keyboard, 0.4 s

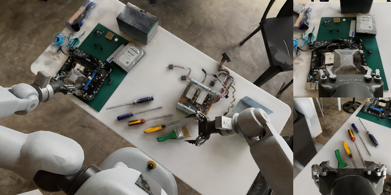R 162 996 124, -64 77 4, 6 0 100, 95. L -336 1031 352, 32 81 49, 84 0 -55, 73. Camera 1148, 0 97 26, 100 0 0

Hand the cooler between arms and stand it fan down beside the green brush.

R> x1 L> d49 f3 s28 e9 x41
